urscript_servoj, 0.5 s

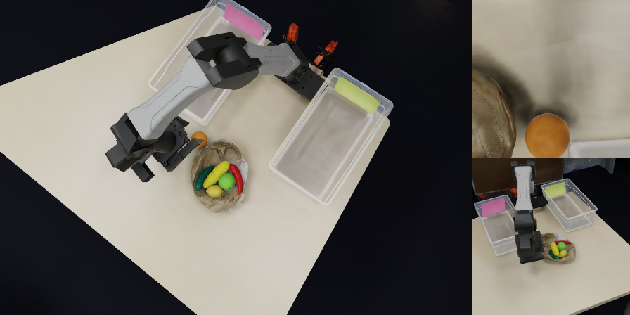R joints -19 130 102 -80 -4 -9, 301 -100 78, -27 17 -95, -21 -97 -11, 59. Camera 421 134 1092, -13 -10 -99, -61 79 0
servoj([-0.3365, 2.2617, 1.7785, -1.3993, -0.0671, -0.1498])
rq_move(51)

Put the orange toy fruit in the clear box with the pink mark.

servoj([-0.3182, 2.2676, 1.6394, -1.2289, -0.0679, -0.1404])
